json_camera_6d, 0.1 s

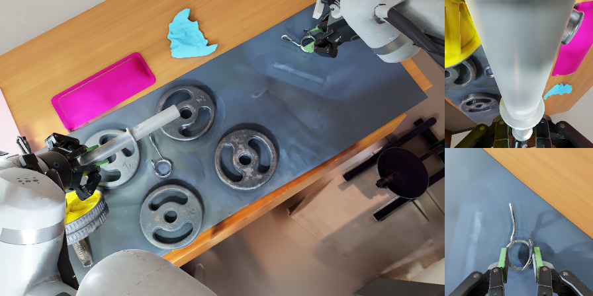R 226 -273 1080, -54 8 84, 25 -93 25, 37. L -255 19 859, 34 -19 92, -53 -85 2, 28. Camera 1005, 0 -26 -97
{"right": {"position": [0.226, -0.273, 1.080], "rotation": [-0.806, -0.346, -0.480, 0.252, -0.935, 0.251], "gripper": 0.037}, "left": {"position": [-0.255, 0.019, 0.859], "rotation": [-0.778, 0.491, 0.392, -0.527, -0.850, 0.019], "gripper": 0.028}}

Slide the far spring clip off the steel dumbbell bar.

{"right": {"position": [0.223, -0.281, 1.095], "rotation": [-0.789, -0.352, -0.504, 0.262, -0.934, 0.243], "gripper": 0.000}, "left": {"position": [-0.254, 0.021, 0.859], "rotation": [-0.776, 0.491, 0.395, -0.528, -0.849, 0.018], "gripper": 0.000}}
